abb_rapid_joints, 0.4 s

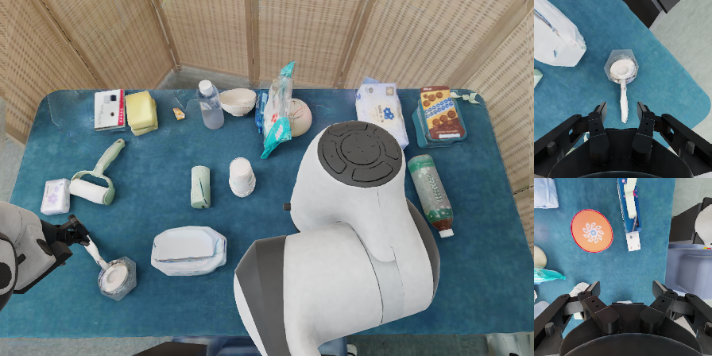R joints 9 -29 18 -149 10 120 59, 341 -70 271, 0 0 -100, -100 -9 0, 85. L joints 15 -28 16 -166 10 138 109, 289 407 163, 0 -1 -100, -74 67 -1, 50. Camera 220 1 830, 37 2 -93, 7 -100 1
T_ROB_R: MoveAbsJ [8.7,-29.0,18.3,-148.5,10.2,120.1,59.2], vmax, fine, tool0;
T_ROB_R: g_MoveTo 84.9;
T_ROB_L: MoveAbsJ [15.4,-28.1,15.6,-166.3,10.0,138.3,108.9], vmax, fine, tool0;
T_ROB_L: g_MoveTo 49.7;

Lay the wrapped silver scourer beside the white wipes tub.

T_ROB_R: g_MoveTo 85.0;
T_ROB_L: MoveAbsJ [15.8,-28.4,15.1,-165.8,10.5,137.2,108.1], vmax, fine, tool0;
